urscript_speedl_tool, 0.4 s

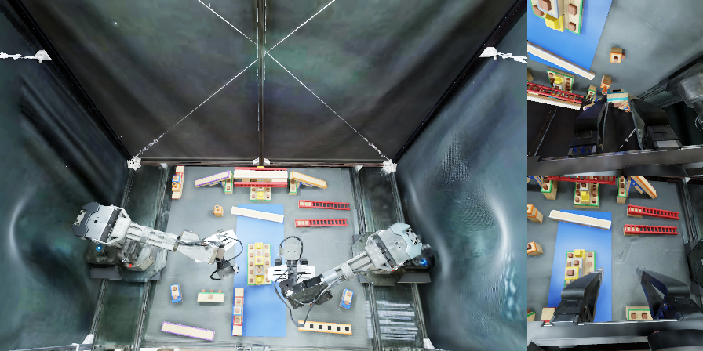R 101 1073 217, 5 73 68, 100 -7 1, 53. L -166 1056 286, -10 90 42, -88 11 -45, 31. Camera 1233, 1 89 45, 100 -1 0

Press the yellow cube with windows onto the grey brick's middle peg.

speedl(in_tool([0.076, 0.032, 0.016, -0.09, -0.31, 0.16]), a=5) # right
rq_move(53) # right
speedl(in_tool([0.173, -0.086, -0.065, 0.26, -0.80, 0.45]), a=5) # left
rq_move(255) # left
